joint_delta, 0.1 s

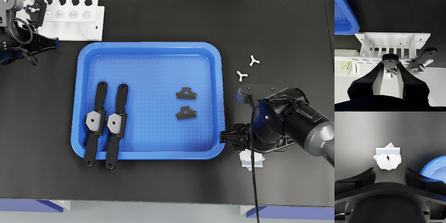R joints 29 92 -51 2 55 28, 228 -181 37, 1 1 -100, 1 100 1, 54. L joints 1 96 -63 -11 24 10, 436 295 131, 70 -8 -71, 6 100 -6, 23. Camera -3 0 846, 35 0 -94, 1 -100 0

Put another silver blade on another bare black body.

R503504501498506504501 L505522479540467467477
